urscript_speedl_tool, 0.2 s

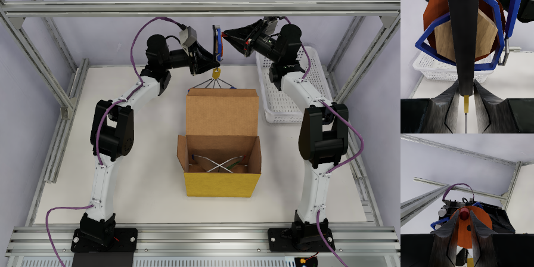R 83 593 716, -79 -13 60, 0 98 21, 14. L 48 675 685, 99 -10 11, 11 -1 -99, 18. Camera 954, -1 86 51, 100 1 0

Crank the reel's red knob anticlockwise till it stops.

speedl(in_tool([-0.038, 0.000, -0.046, 0.00, 0.02, 0.02]), a=5) # right
rq_move(255) # right
speedl(in_tool([0.019, 0.001, 0.009, -0.08, -0.01, 0.00]), a=5) # left
rq_move(255) # left
